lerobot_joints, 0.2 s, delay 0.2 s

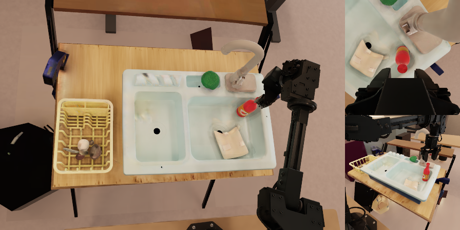R joints -21 18 -21 1 92 -69, 358 -133 163, 0 0 -100, 74 -67 0, 34. Camera 158 244 775, 25 -22 -94, -10 -97 20
{"j1.pos": -20.6, "j2.pos": 17.5, "j3.pos": -21.4, "j4.pos": 0.5, "j5.pos": 91.9, "j6.pos": -68.9, "grip.pos": 67}

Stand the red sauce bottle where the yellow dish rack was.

{"j1.pos": -20.4, "j2.pos": 17.1, "j3.pos": -15.3, "j4.pos": 0.5, "j5.pos": 86.2, "j6.pos": -68.8, "grip.pos": 70}
